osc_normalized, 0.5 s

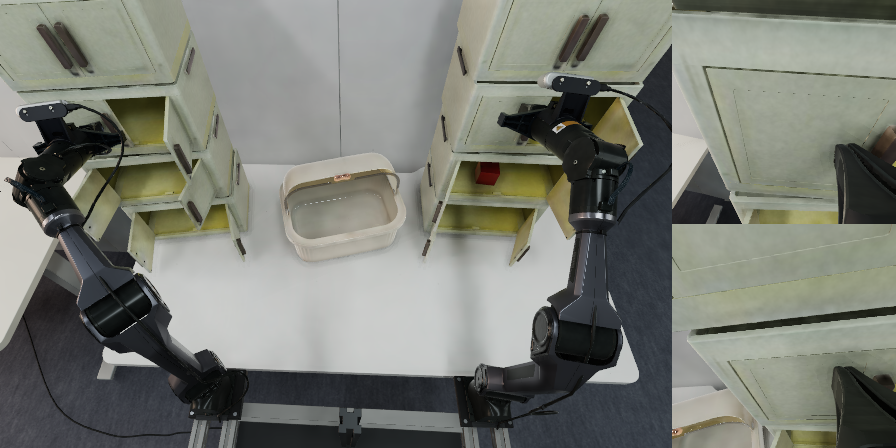R 441 -338 517, 92 8 -38, 2 -99 -15, 0. L 433 531 480, 93 12 -34, 15 -99 6, 0. Camera -149 7 1024, 54 3 -84, 2 -100 -2

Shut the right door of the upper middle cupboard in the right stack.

[-0.229, -0.091, 0.006, -0.009, 0.027, -0.046, 1.00, -0.246, -0.126, -0.014, 0.023, 0.084, 0.045, 1.00]
